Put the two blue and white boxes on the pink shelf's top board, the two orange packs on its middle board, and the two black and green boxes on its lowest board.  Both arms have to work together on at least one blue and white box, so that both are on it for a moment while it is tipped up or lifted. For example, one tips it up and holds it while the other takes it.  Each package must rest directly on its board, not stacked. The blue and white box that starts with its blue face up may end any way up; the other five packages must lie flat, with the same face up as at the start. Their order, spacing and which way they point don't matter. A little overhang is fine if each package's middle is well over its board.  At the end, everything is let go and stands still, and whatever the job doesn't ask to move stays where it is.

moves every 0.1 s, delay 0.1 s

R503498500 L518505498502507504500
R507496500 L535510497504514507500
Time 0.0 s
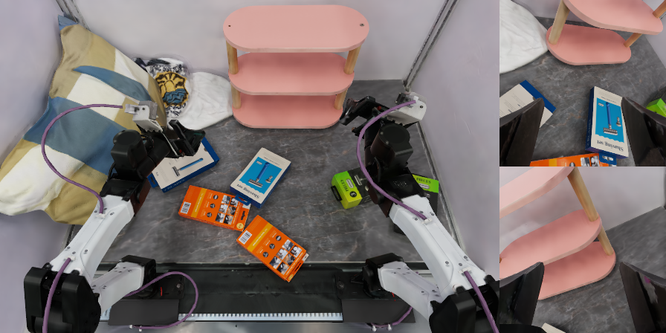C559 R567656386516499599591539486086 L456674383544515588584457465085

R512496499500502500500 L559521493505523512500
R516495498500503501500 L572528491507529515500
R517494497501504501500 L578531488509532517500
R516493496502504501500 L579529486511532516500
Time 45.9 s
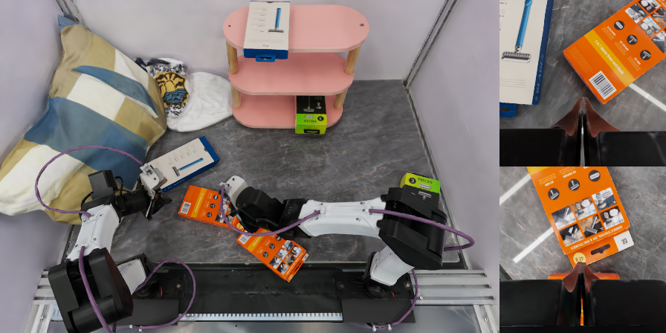C559 R486718339442568545561500579000 L437717354568550553561501421000

hold
hold
hold
R497504501501501502500 L499509505502500501500
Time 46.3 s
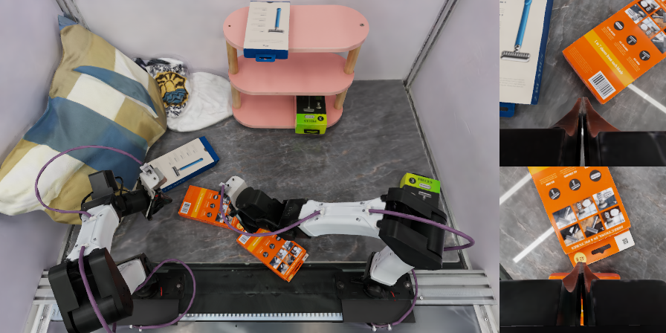C559 R486718338442568545561500579000 L437717353568550553561500421000

R495510502501501503500 L499517509505500502500
R495519503501501503500 L500526508504500502500
R496529502 L500529508505501502500
R502539499 L499527508504500502500
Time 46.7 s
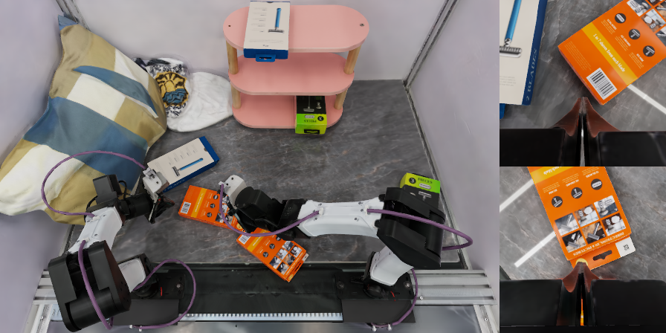C559 R484718339440566546561501579000 L438724353568550553561499421000

R505541498499500498500 L498525508503500502500
R503531498 L500516507503500502500
R500521499499500499500 L501508506503500502500
R497514500 L503503505503499502500
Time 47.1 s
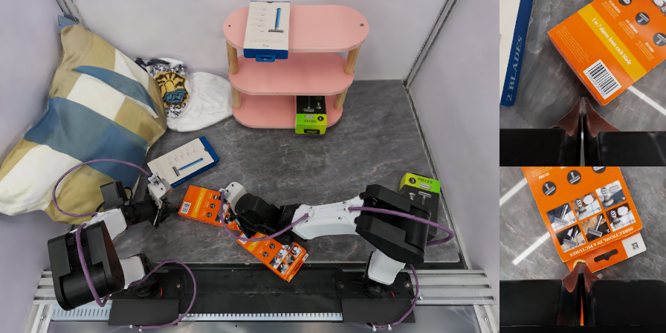C559 R485727339441567545561501579000 L439732352569550552561498421000

R496513500 L505502504
R491511502 L508501501
R485508503 L510500499502498503500
R483505503 L508500497500498503500
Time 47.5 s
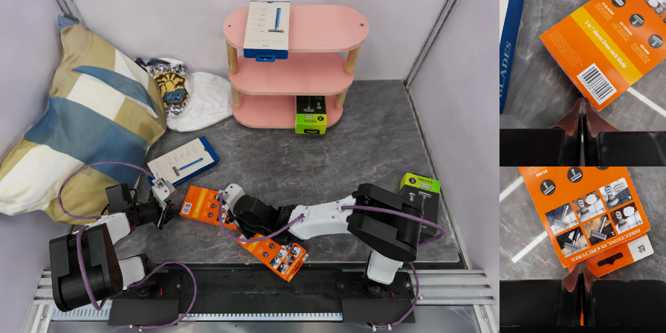C559 R484730339443569545561500579000 L441733352569550552561499421000

R482503501 L510502493
R485502498495499503500 L511501489490498497500
R488500495490497504500 L513500485484498494500
R490490494482497506500 L515493485476496492500
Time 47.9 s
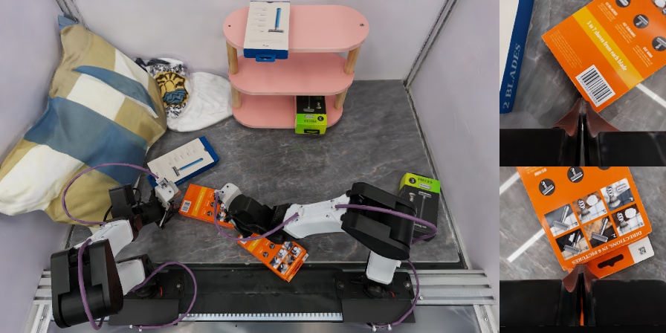C559 R483731340445570546562497578000 L441732353564552557564505423000

R492480493476497509500 L517486486470494491500
R493469494469497513500 L521479488464492490500
R492458497466497517500 L522477488459490489500
R493452500464498520500 L523478489455488490500
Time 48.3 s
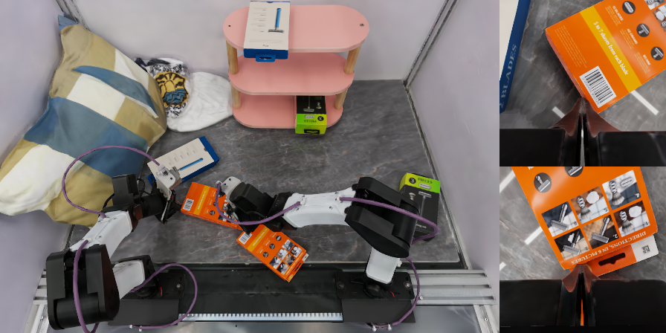C559 R486730340447579530562512577000 L444727353563560549568487428000

R495451502463498522500 L524479489452487490500
R499454502461498523500 L527480490450486490500
R502456502460497524500 L529478491449486490500
R505460504460497525500 L531479494448485490500
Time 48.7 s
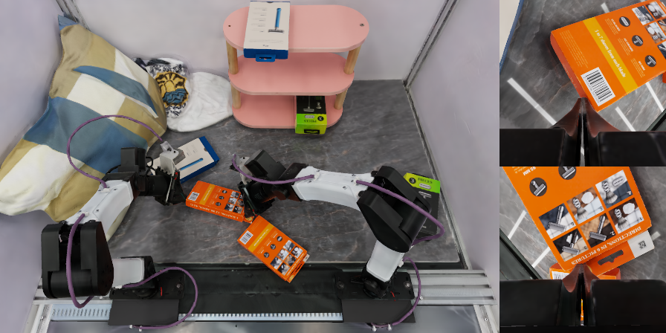C559 R491721344440580506564543564000 L449720356562571532574459447000

R507467504460497524500 L532478496449485490500
R508476503459496523500 L532479499451486490500
R509479502460495522500 L531480500452487490500
R508480503462496522500 L530482502455488490500
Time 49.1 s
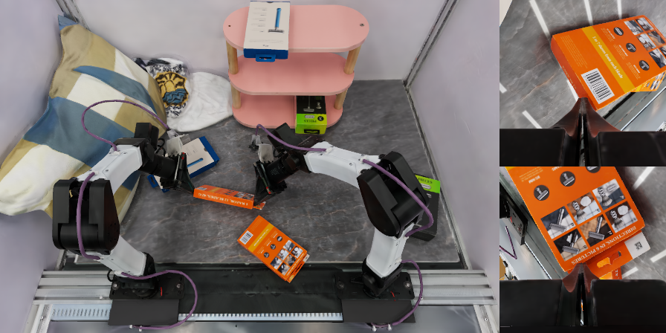C559 R498716350430569484560570539000 L454717360563577510577440481000

R509480503463496521500 L529482503457488489500
R507481503466497520500 L526484504461489488500
R506483503468498520500 L523486506464490488500
R503486504472499518500 L521488507470492489500
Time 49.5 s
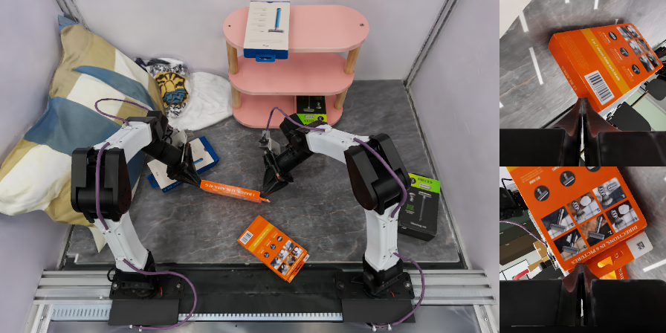C559 R502715355423554466552584516000 L458716365566575491575435512000

R502489505476499516500 L518490508474493490500
R498491504484500514500 L515490505483495492500
R496492501490500511500 L513491502490497493500
R495494498494501510500 L511493499494498493500
